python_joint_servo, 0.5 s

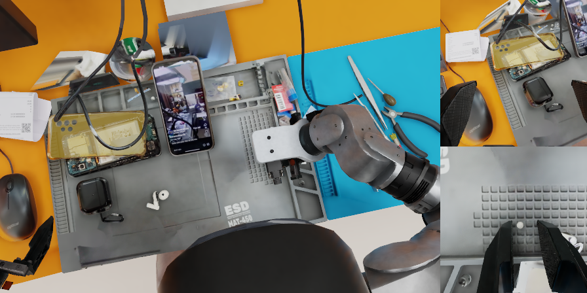R joints -21 -48 33 -30 -5 45 64, 188 -85 19, 1 50 -87, 100 -2 0, 20. L joints 22 39 72 -48 -19 71 -81, 162 273 173, 74 -33 -59, -38 -92 4, 82. Camera 104 18 698, 17 -4 -98, -21 -98 0
right.servo_j([-0.362, -0.845, 0.572, -0.519, -0.086, 0.787, 1.109])
right.gripper.move(0.020)
left.servo_j([0.388, 0.672, 1.252, -0.846, -0.325, 1.244, -1.411])
left.gripper.move(0.082)

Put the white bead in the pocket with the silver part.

right.servo_j([-0.352, -0.843, 0.577, -0.512, -0.085, 0.775, 1.105])
right.gripper.move(0.019)
